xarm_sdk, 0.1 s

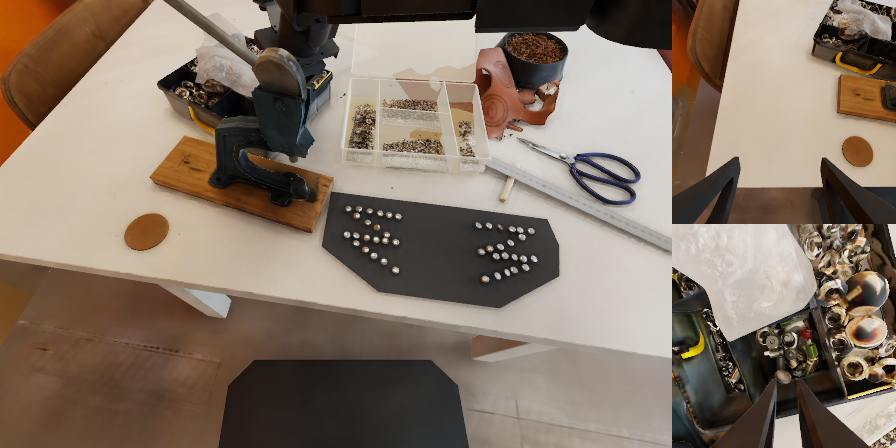R 649 98 72, 18 28 -94, 62 -78 -12, 16. L 410 450 179, 73 -13 -67, -17 -99 1, 64. Base. Camera 218 23 383, 50 0 -87, 0 -100 0
right.set_servo_cartesian([649.3, 97.6, 71.5, -172.7, -18.2, 36.1])
right.set_gripper_position(137)
left.set_servo_cartesian([409.5, 450.4, 179.3, 179.3, -47.6, -9.2])
left.set_gripper_position(545)
base.move(0.0, 0.0, 0.0)

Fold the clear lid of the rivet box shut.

right.set_servo_cartesian([659.5, 77.4, 97.4, -170.6, -21.2, 33.6])
right.set_gripper_position(134)
left.set_servo_cartesian([409.5, 450.4, 179.4, 179.3, -47.7, -9.0])
